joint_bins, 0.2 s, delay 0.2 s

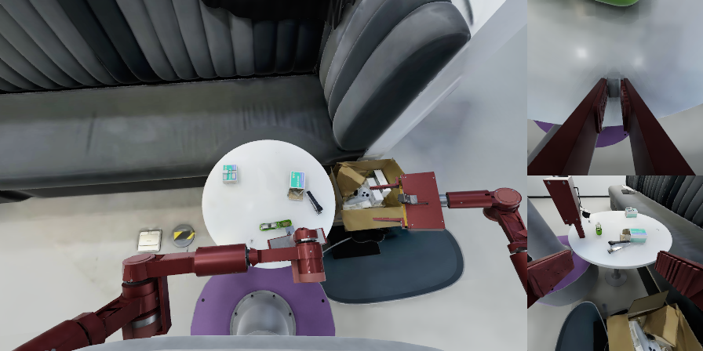R joints 117 -46 -97 -74 107 86 -102, 405 -353 127, 7 88 -47, 100 -8 1, 92. L joints 43 109 -5 -70 -22 91 -98, 284 -94 12, 0 0 -100, 22 -98 0, 13. Base. Head 0 69. Camera 225 0 824, 36 0 -93, 1 -100 0

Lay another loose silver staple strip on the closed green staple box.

128 128 128 128 128 128 128 255 128 128 128 127 128 129 128 16 128 128 128 128 128
